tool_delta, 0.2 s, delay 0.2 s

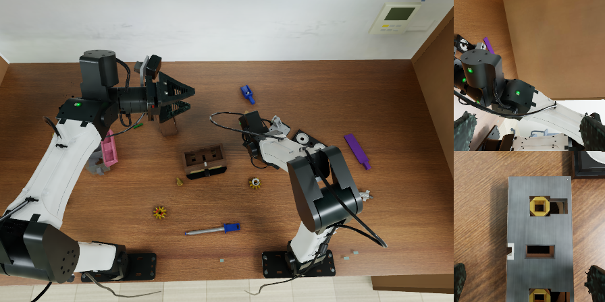R 152 841 408, 30 85 42, 79 3 -61, 91. L -83 528 379, 96 21 19, 24 -95 -18, 79. Camera 878, 1 90 43, 100 -2 0

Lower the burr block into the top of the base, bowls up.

R490509506498497498501 L500500500500500500499
